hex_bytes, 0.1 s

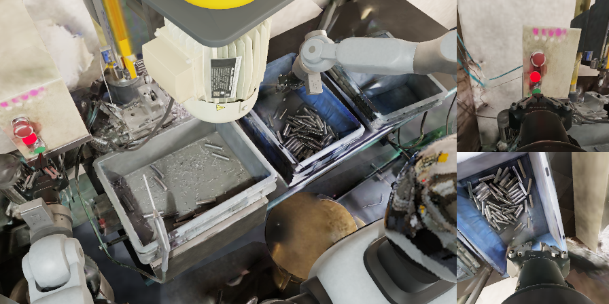R 176 1017 890, -25 91 34, -96 -19 -22, 23. L -435 773 482, -39 18 90, 92 0 40, 2. Camera 1031, 0 84 54, 100 0 0

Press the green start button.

80C7FF80F800800800C46800800800800800800FA7
